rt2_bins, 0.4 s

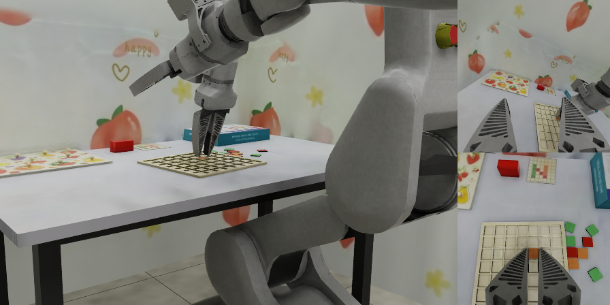R 531 38 27, 28 5 -96, 15 -99 0, 22. L 369 240 207, 94 -4 -34, 8 -94 34, 119. Camera -440 707 230, 78 -60 -18, -61 -79 1

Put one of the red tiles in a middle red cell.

0 134 114 136 127 129 125 194 128 128 128 128 128 128 3
